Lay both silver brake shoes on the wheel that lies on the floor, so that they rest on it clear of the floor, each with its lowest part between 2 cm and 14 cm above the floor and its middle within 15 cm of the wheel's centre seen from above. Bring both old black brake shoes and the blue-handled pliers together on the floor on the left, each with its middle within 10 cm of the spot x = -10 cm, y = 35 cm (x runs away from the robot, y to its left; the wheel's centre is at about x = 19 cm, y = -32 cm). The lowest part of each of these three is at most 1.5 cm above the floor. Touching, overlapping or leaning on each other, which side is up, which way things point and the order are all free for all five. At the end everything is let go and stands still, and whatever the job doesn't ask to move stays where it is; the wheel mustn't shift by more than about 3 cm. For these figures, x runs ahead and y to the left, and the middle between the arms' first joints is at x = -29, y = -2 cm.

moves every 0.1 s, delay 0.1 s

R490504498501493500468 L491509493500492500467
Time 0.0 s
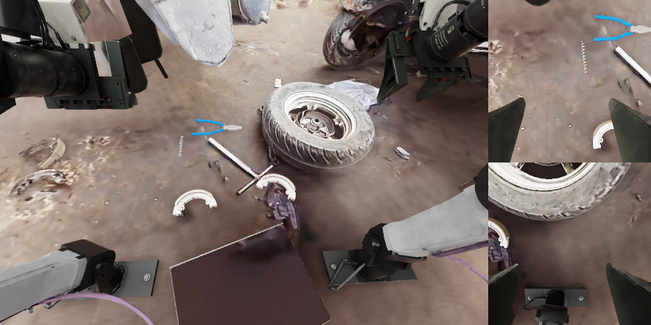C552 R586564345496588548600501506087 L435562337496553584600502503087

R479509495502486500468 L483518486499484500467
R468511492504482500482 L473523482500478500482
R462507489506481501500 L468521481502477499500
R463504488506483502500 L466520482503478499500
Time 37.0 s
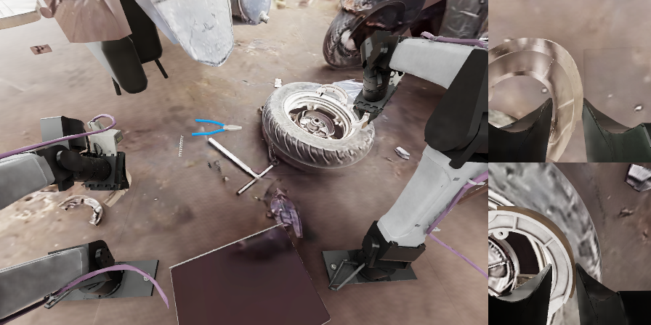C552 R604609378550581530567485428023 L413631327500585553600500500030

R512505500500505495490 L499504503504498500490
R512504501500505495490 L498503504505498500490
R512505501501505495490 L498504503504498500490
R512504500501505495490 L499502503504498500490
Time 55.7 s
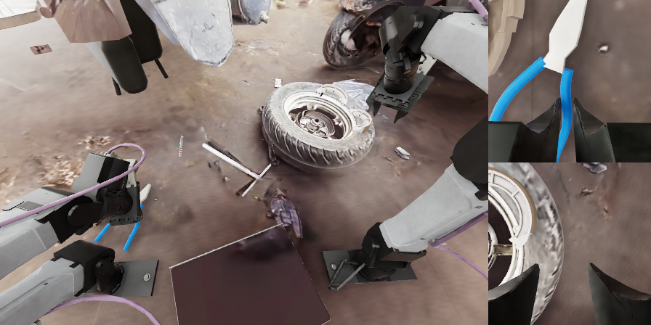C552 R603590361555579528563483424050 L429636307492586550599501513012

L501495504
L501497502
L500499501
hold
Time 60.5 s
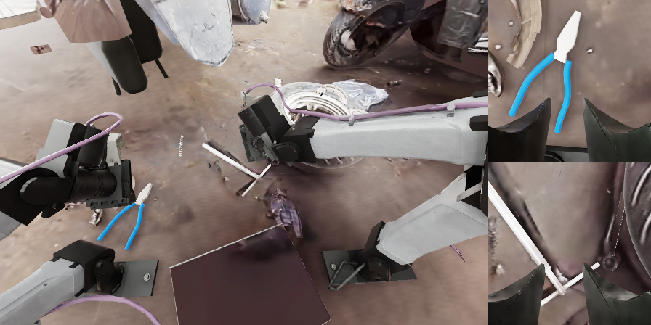C552 R508615352476562575594494535038 L429615309493584554599500513033

R461504511498485501500 L501496499
R455503516499483502500 L501496499
R450504519499482503500 L501495499
R454506518498481502500 L501495499
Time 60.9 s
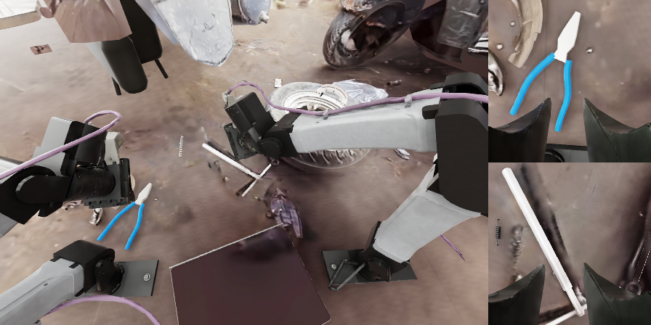C552 R497618355466564569588495548038 L429614309493584554599500513033

R459505517498482502500 L501496499
R464503517499484503500 L501496499
R471502517499487503500 L501497499
R478502516499490502500 L501497500
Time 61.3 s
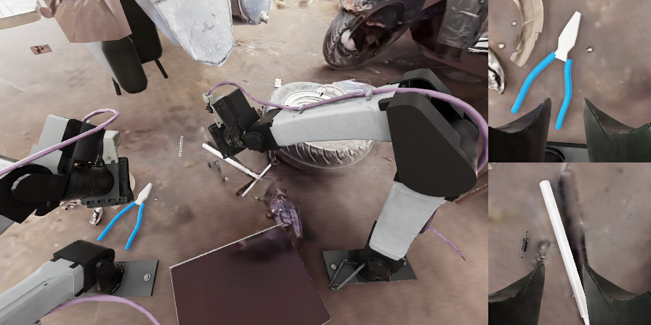C552 R486620357455565561579496562038 L429613308493584554599500513033

R481501516499490502500 L501497500
R484502515499490502500 L501497499
R486503514498491502500 L501497499
R487504513498491501500 L501498499
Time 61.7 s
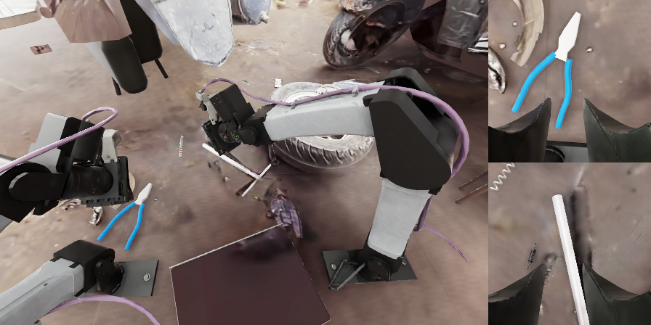C552 R482620360450565557573497568038 L429612308493584554599500513033

R487504512498491501500 L501498499
R487504513499491501500 L501498499
R489504512499492501500 L501497499
R492503511499494501500 L501498500
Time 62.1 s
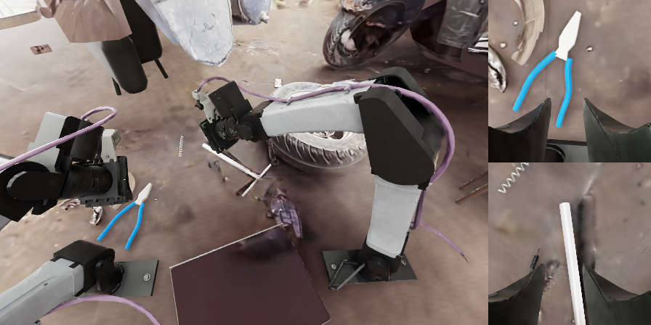C552 R479620361445566552568498573038 L429612308493584553599501513033

R494503509499496501500
R495502509
R495503509
R496503510
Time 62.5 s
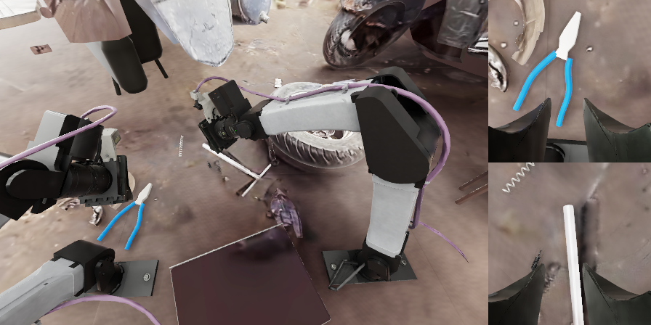C552 R478620362444566550566498575038 L429612308492585553599501513033

R498503507
R499501504
R498499502
R498499501
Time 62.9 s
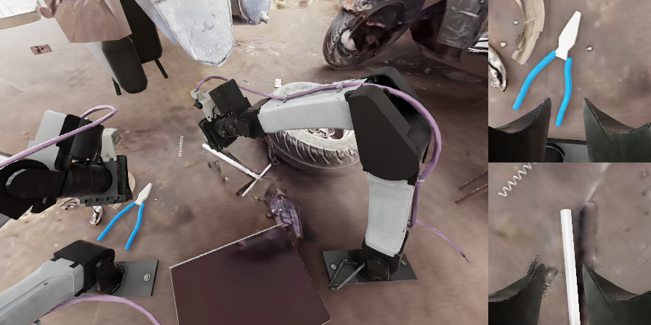C552 R478621364443566550565499576038 L429612308493585553599500513033

hold
hold
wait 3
R498513507
R495526514499501500500
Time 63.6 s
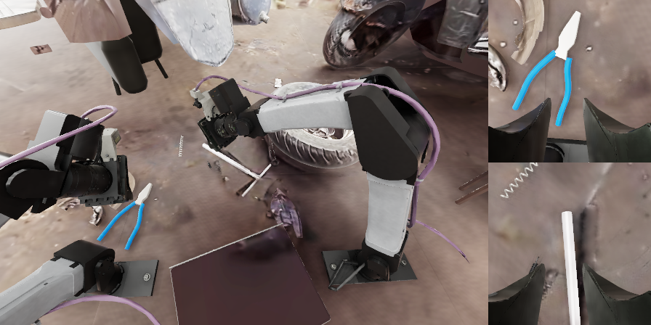C552 R477622364443565549565499576038 L429612308493585553599500513033

R494534517
R493532513
R490525510
R488515507
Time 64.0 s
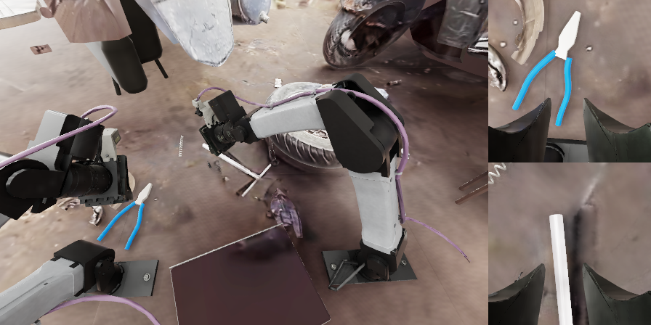C552 R476634369445567549566500575038 L429612308493585553599500513033

R489511505
R496505507
R502504508
R508504512
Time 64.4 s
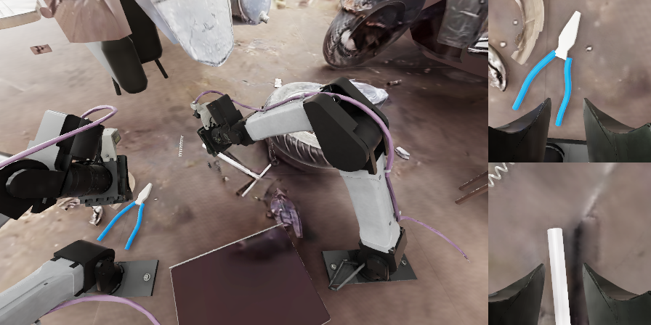C552 R474636371443566549566500575038 L429612308493585553599500513033

R512504517
R513504517
R514504518
R513504515
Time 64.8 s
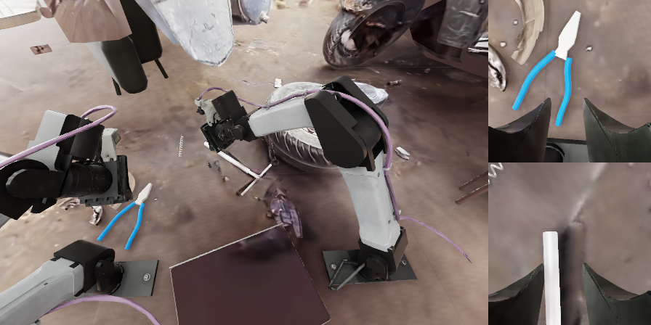C552 R476636376441565548565502576038 L429612308493585553599500513033

R512504512
R509499506
R506493503
R507478500
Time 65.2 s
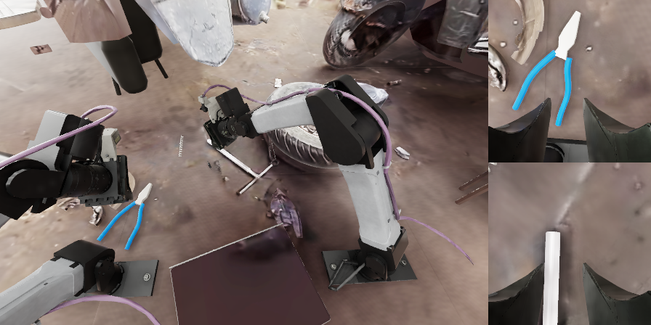C552 R478636377442566547564502576038 L429612308493585553599500513033

R508463499
R516458490503502500500
R522455485505502503500
R526459480505502503500
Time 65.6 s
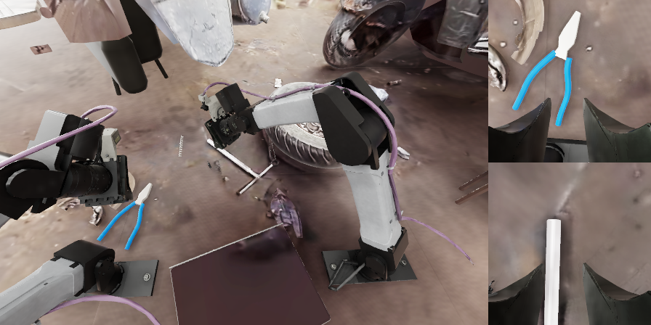C552 R482628373443568546565502576038 L429612308493585553599500513033

R527473480504502501500
R524485481
R522491483
R519490486
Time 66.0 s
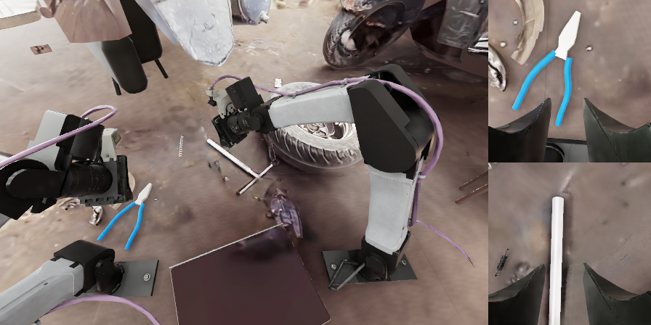C552 R488625368443567547565502576038 L429612308493585553599500513033

R516488489
R514487491503501501500
R513488492503501501500
R513489492
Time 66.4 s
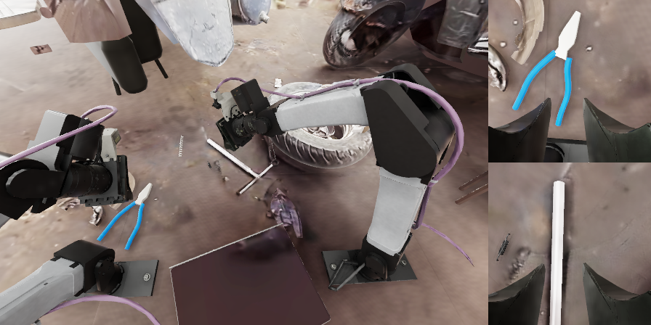C552 R491624366443567547565502576038 L429612308493585553599500513033

R513490491
R512490491
R510490493
R508491495
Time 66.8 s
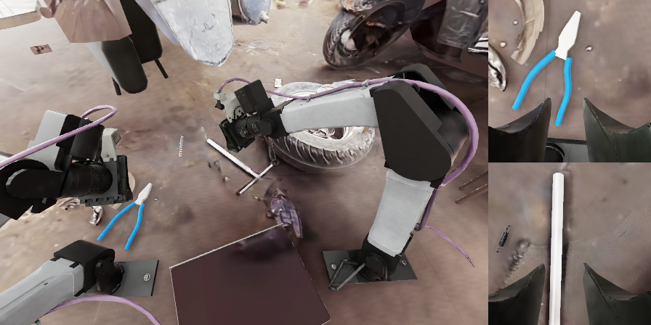C552 R492623364443567547565501576038 L429612308493585553599500513033

R507491496
R507492496
R507492496
R507492497
R505493498
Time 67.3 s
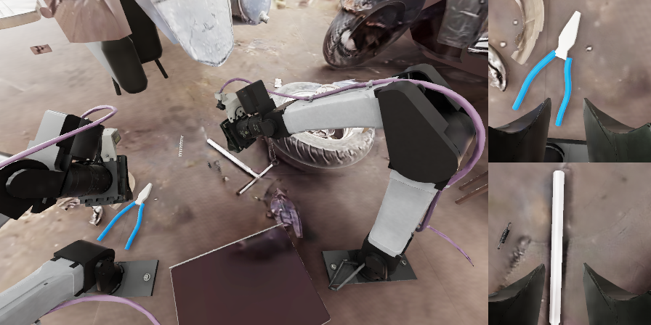C552 R493622363443566548565501576038 L429612308493585553599500513033

R503496500
R502500500
R502502500
hold
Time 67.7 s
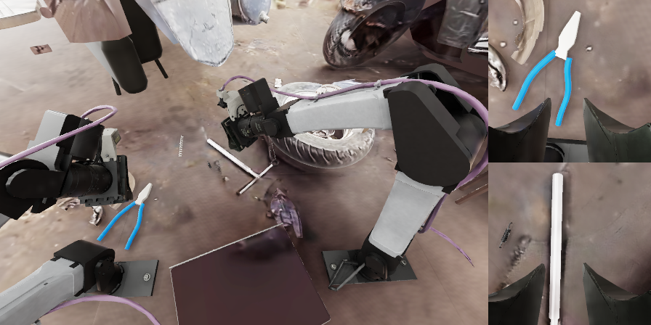C552 R494621363443566549565501576038 L429612308493585553599500513033

hold
hold
hold
hold
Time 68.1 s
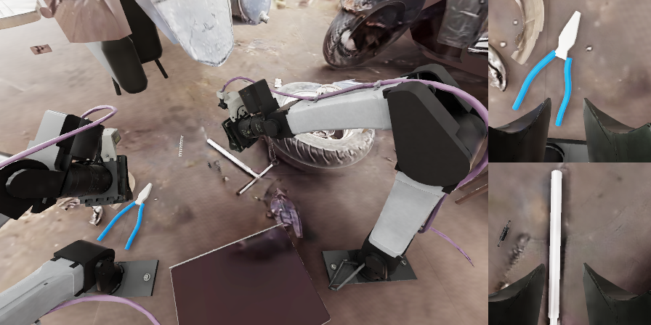C552 R494621363443566549566500575038 L429612308493585553599500513033

hold
hold
hold
hold
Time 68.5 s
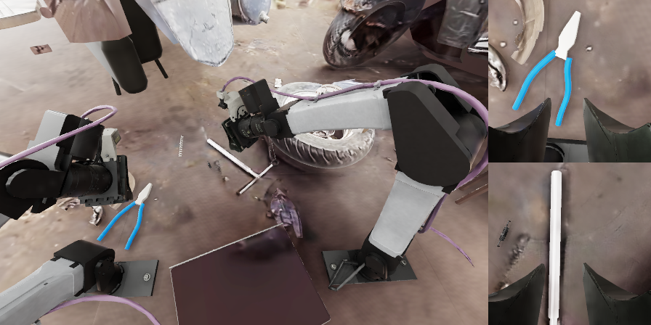C552 R494621363443566549566500575038 L429612308493585553599500513033

hold
hold
hold
hold
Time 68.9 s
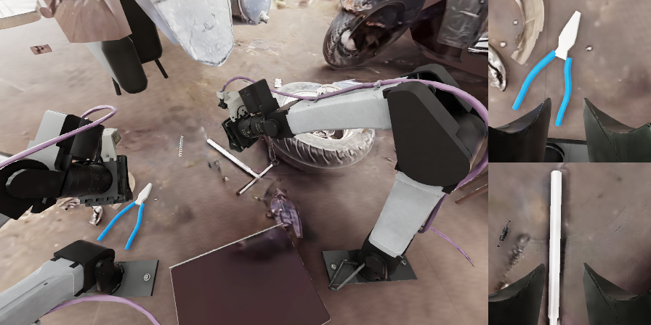C552 R494621363443566549566500575038 L429612308493585553599500513033

hold
